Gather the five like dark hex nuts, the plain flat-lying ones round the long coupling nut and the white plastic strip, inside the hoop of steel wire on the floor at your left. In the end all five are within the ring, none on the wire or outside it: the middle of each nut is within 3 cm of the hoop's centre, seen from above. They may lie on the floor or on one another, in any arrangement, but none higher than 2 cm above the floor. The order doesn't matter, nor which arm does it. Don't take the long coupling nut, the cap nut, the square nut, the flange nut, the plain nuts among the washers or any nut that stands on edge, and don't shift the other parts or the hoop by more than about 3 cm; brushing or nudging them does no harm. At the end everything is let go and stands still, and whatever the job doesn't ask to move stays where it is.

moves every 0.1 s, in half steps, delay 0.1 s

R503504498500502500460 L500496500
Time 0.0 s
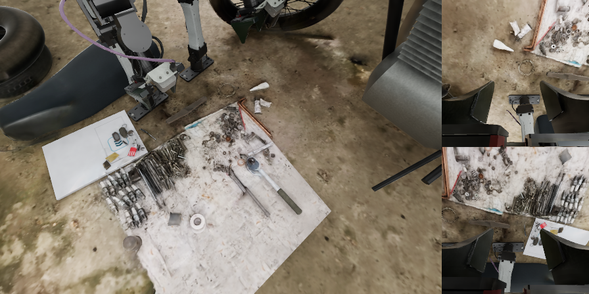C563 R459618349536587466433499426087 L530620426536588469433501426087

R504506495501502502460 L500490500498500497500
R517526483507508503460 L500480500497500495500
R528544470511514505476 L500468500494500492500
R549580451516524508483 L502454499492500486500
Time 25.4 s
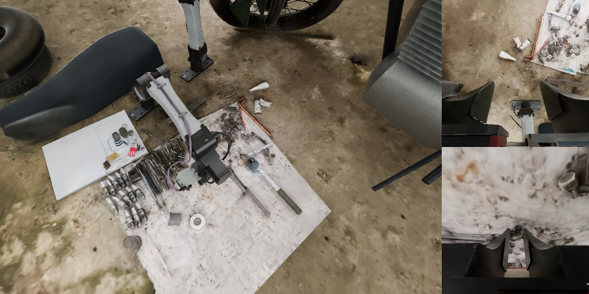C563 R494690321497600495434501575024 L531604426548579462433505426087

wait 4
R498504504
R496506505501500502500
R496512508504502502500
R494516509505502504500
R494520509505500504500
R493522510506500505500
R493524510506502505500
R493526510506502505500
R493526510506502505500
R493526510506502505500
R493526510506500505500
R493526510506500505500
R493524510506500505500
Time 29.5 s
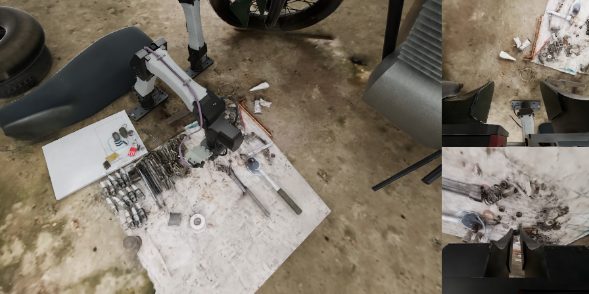C563 R506678346503599490419508557012 L531604426548579462433505426087

R559456659490456483490
R547458660492456481490
R532466663495456482490
R524474662495456482490
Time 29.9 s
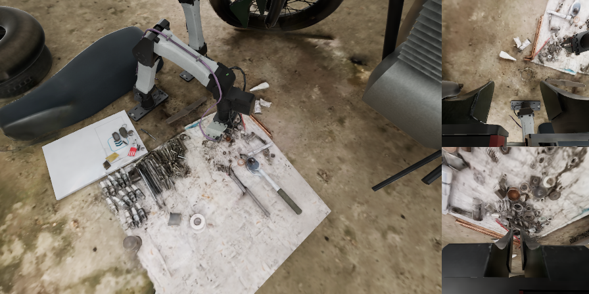C563 R512678374506599491406509534012 L531604426548579462433505426087

R514482659497456485490
R512484656498456484490
R508492651499458488490
R503498650501458492490
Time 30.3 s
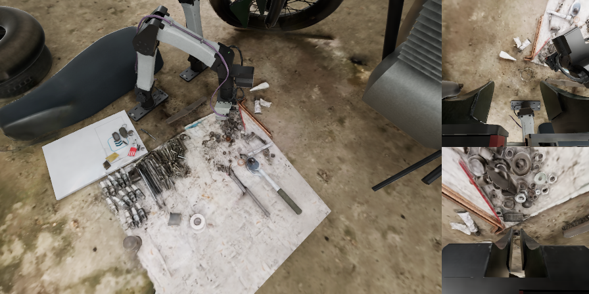C563 R510682402507600493401507508012 L531604426548579462433505426087

R501502636501460494490
R494510624500464497490
R491520595501474502490
R488532570501480504490
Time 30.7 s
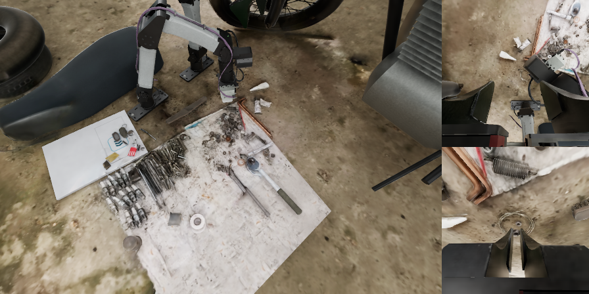C563 R508683423507600495401506485012 L531604426548579462433505426087

R492534537499490506490
R495530521501496504490
R501524509501500504490
R500522507
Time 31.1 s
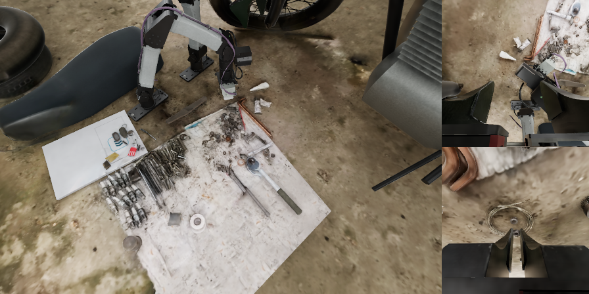C563 R506689427501600494402500481012 L531604426548579462433505426087

R502516506501500502490
R503508508
R505504507
R505502507
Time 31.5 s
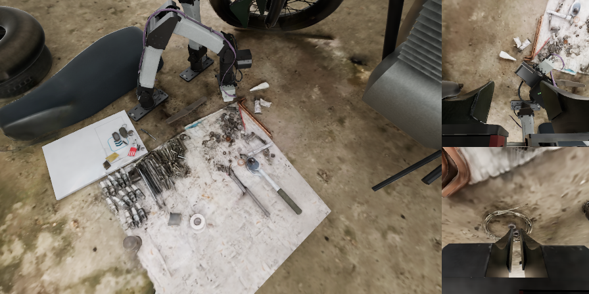C563 R505691427500600494402498481012 L531604426548579462433505426087

R505502507
R505502507
R505502507
R505502507
R505502507
R505502507
R505502507
R502502506
R502502506
R501502504
hold
R498500497
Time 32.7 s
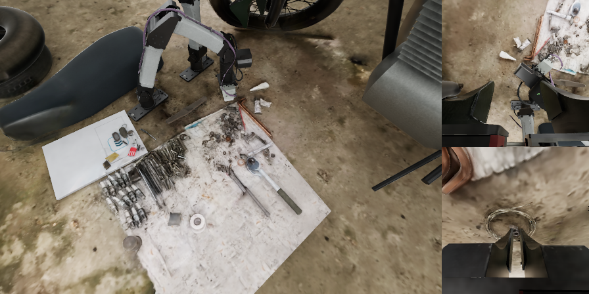C563 R506692429502600495402501480012 L531604426548579462433505426087

R495494493
R495494493
R495494496
R495494496500500503514
R496496498500500503511
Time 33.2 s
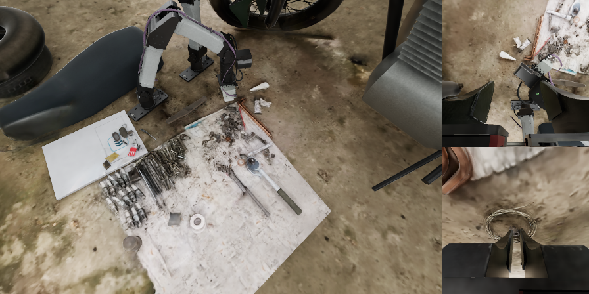C563 R506692429502600495402501480013 L531604426548579462433505426087

R499478498500500497509
R503462500500498493500
R510442500502498486500
R516422501503500480500
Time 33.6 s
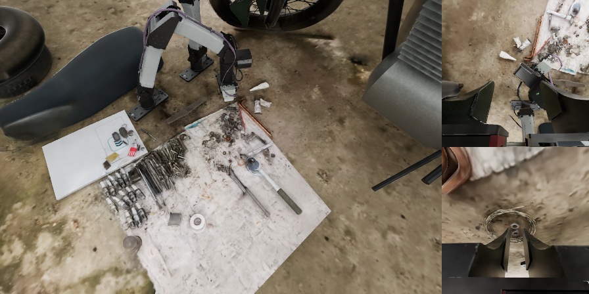C563 R506692429501600495402500480023 L531604426548579462433505426087

R530410486503500476500
R540412474503500476500
R564430435500502483500
R580446402499502488500
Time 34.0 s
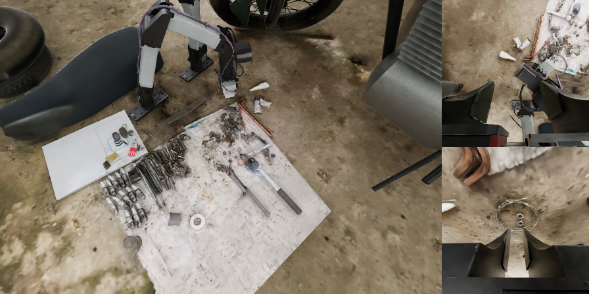C563 R510684427509600496402508482023 L531604426548579462433505426087

R586462366497502495500
R575490347495498503500
R553504333494496509500
R540500327495494506500
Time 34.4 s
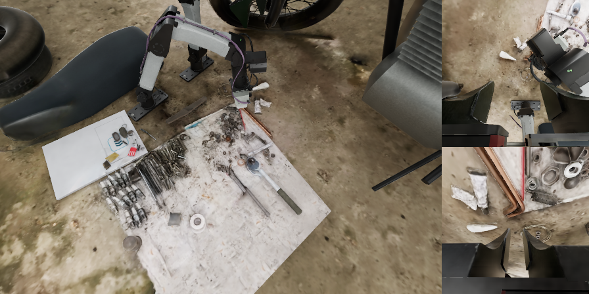C563 R526679401513599494401512490023 L531604426548579462433505426087

R521494321495492506500
R508494318496492505500
R484502318497492507500
R464510320497492510500
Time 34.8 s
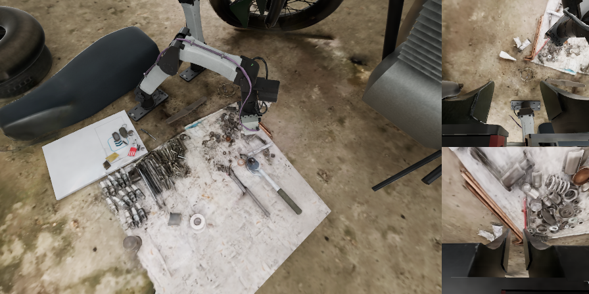C563 R531679374512599491401512493023 L531604426548579462433505426087

R437516327498492511500
R423516332500492510500
R407518348500490510500
R402516358501490509500
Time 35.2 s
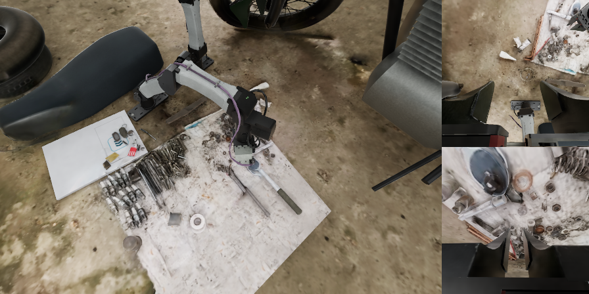C563 R520683340507599490400507497023 L531604426548579462433505426087

R406516388500490507500
R418514408502490506500
R437514439501488504500
R452516456503488505500
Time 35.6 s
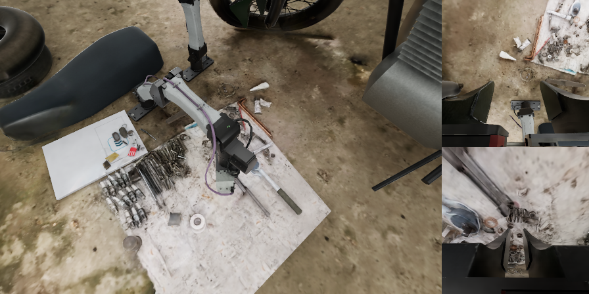C563 R505685323503599490400503499023 L531604426548579462433505426087

R471514476502490503500
R484512487502492503500
R495506496501492502500
R498504497500492500500
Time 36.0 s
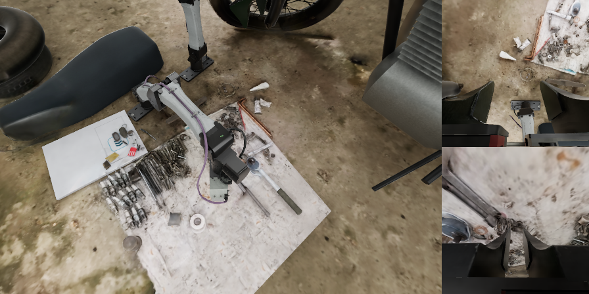C563 R502686320502600491400502497023 L531604426548579462433505426087

R498504497500494500500
R498504497
R498504497
R498504497
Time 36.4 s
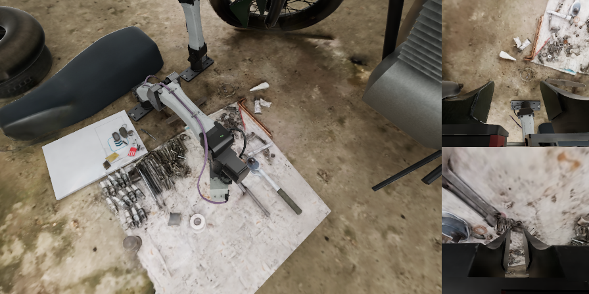C563 R502686320502600491400502495023 L531604426548579462433505426087

R498504497
R500504497
R499504496
R500504497
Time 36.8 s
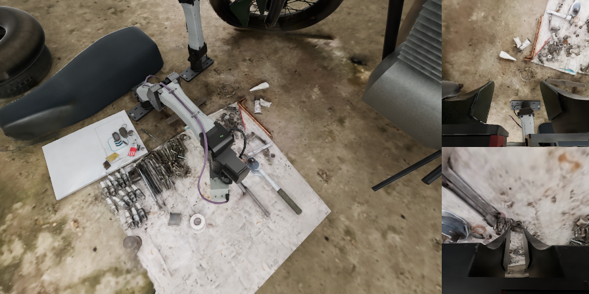C563 R501687320502600492400502494023 L531604426548579462433505426087

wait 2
R502498499
R503498498
R502504499500500500500
R500510500501500502500
R498518501504500502500
R498524501505500504500
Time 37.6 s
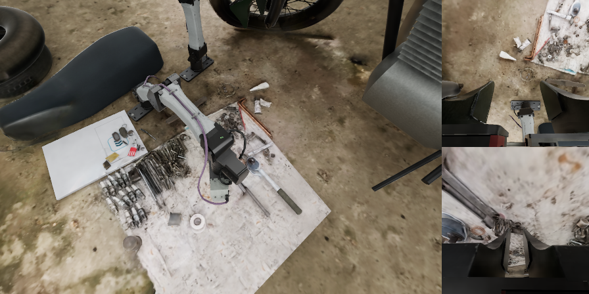C563 R501688320501600493400501494023 L531604426548579462433505426087

R498524501
R498520501502500503500
R500508500
R500506500
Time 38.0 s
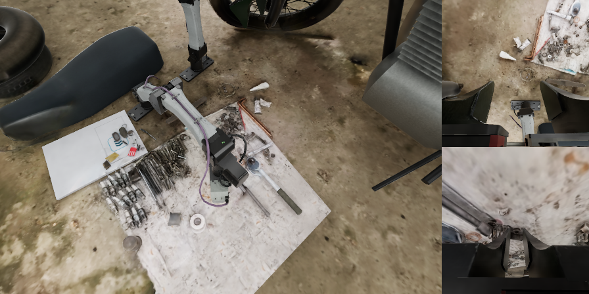C563 R500692321500600495400499494023 L531604426548579462433505426087

R500506500
R500506500
R500506500
R500506500
R500504500
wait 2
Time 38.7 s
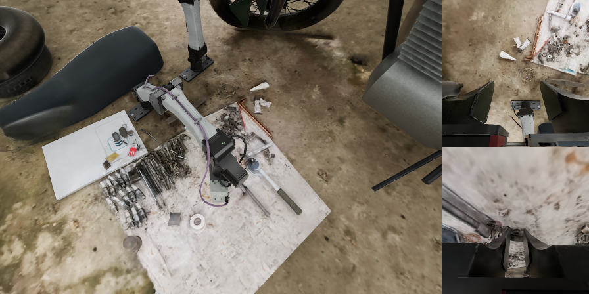C563 R500692321499600495400499494023 L531604426548579462433505426087

hold
R503500500502500499477
R503502500502500499477
R503500500501500502489
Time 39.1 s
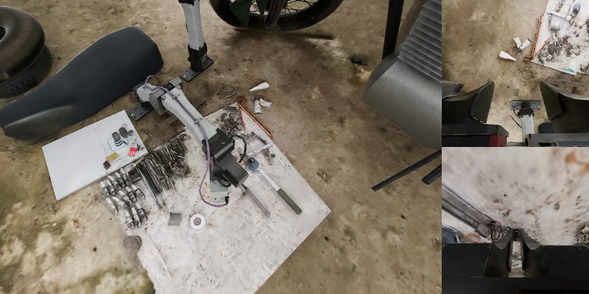C563 R500692321499600495400499494012 L531604426548579462433505426087

R502500499501500502489
R505482497498500497489
R505466497495500493490
R507440495491500491490
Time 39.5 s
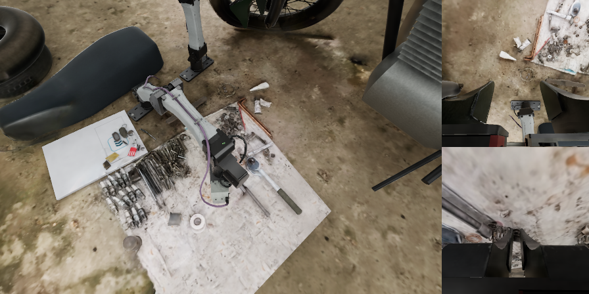C563 R501692321500600495400499494012 L531604426548579462433505426087

R509414491485500486490
R518384497482500481490
R525356504477500477490
R544362545478498476490
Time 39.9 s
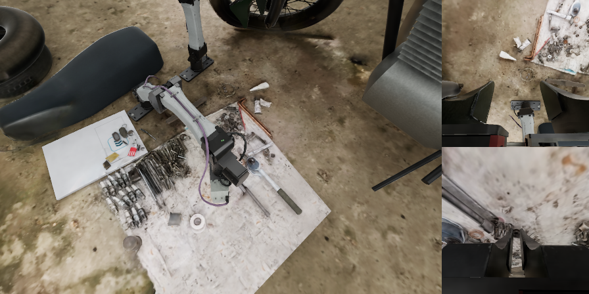C563 R502685320504599490400503494012 L531604426548579462433505426087

R557382584485498479490
R575420645493496483490
R589446677497496485490
R574464695500498486490
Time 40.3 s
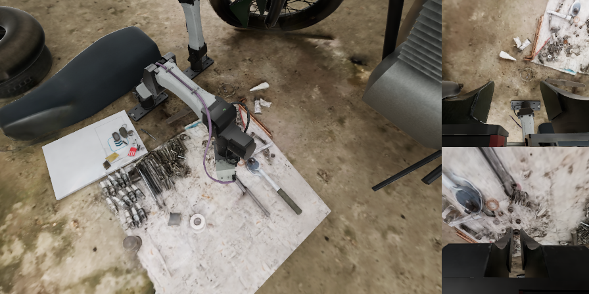C563 R510675339508599489401507487012 L531604426548579462433505426087

R561466694498502484490
R539472688499506481490
R529476683499508481490
R520484677501508484490
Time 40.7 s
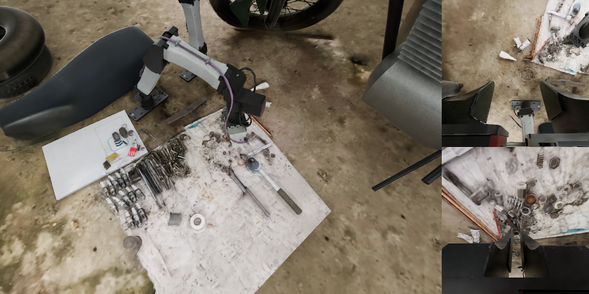C563 R515678373508599493402507481012 L531604426548579462433505426087

R517492674502508486490
R516502668502508489490
R513506664503508493490
R509506648501508494490
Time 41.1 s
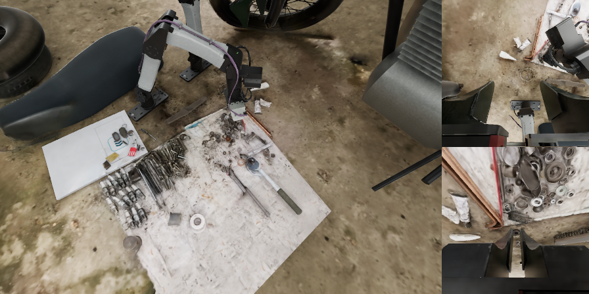C563 R515682403507600496403506477012 L531604426548579462433505426087

R507508635502508496490
R499518599500510500490
R492528572499512506490
R490536539497512510490
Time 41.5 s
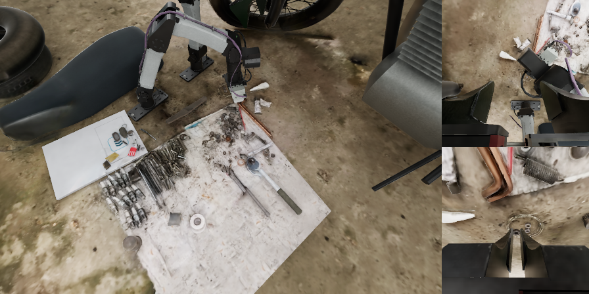C563 R515684423507600497403506476012 L531604426548579462433505426087

R489538520497510510490
R492530506496508508490
R493522500496506505490
R494516499495506503490
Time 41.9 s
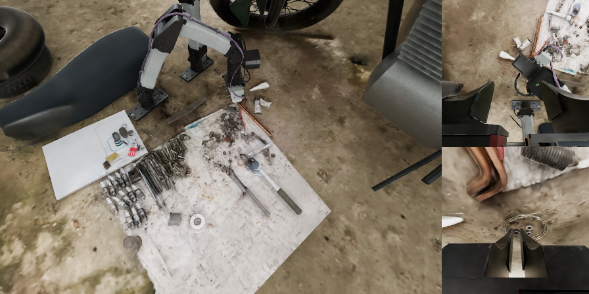C563 R514690425502600496402501478012 L531604426548579462433505426087

R494514499497504502490
R494510499
R494506499
R496504498
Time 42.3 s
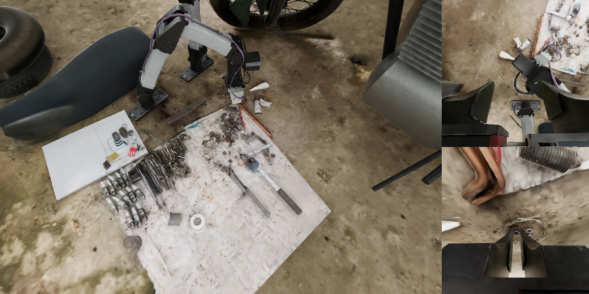C563 R514691425501600496402500479012 L531604426548579462433505426087

R496502498
R496502498
hold
hold
